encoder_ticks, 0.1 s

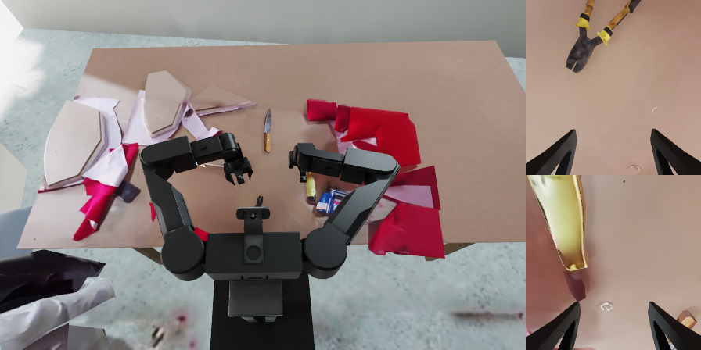R joints -85 40 95 -111 76 72 -59, 439 -189 86, 16 0 -99, 2 100 0, 62. L joints 86 -23 -89 96 -14 -85 29, 371 66 91, -29 -17 -94, -28 96 -8, 66. Camera -193 -36 1201, 47 1 -88, -1 -100 -2
1086,2503,3132,786,2915,2864,1381,62,3032,1782,1030,3142,1893,1086,2379,66

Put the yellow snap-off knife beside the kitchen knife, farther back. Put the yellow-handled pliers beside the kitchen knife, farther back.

1101,2590,3137,664,2918,2888,1411,67,3119,1904,873,3185,1817,1200,2517,58
